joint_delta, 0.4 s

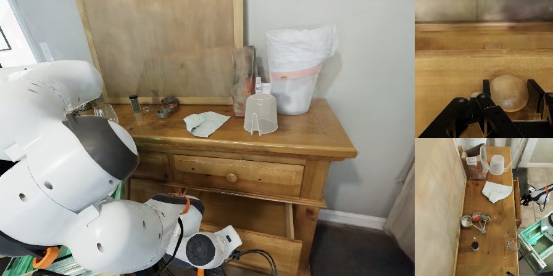R joints -79 91 23 -113 -36 184 -92, 374 -126 -394, 31 45 -84, -81 58 1, 47. Camera 234 -586 355, 23 85 -47, 95 -31 -10

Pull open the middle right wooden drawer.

R388482502507477427429460
